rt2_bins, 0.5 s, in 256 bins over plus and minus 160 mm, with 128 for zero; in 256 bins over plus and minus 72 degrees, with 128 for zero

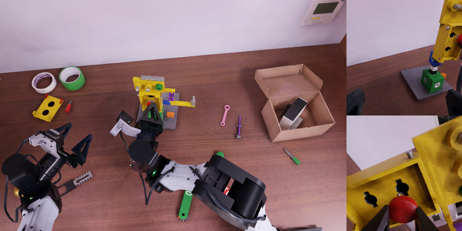R 405 44 214, 98 -21 3, -11 -39 91, 25. L 344 261 216, 82 -57 -8, -57 -82 7, 76. Camera -1 1 919, 47 -3 -88, -9 -100 -2

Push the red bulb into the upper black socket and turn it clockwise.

0 131 128 128 128 128 128 255 128 128 128 128 128 128 46
